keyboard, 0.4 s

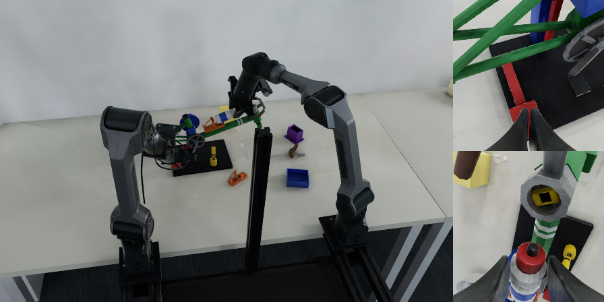R 42 804 1118, -25 93 26, 38 34 -86, 30. L -155 918 1016, 12 74 66, 98 0 -18, 0. Camera 1000, 1 66 75, 100 -2 0

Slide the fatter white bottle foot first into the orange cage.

R> a4 f6 s1 k1 l1 x30
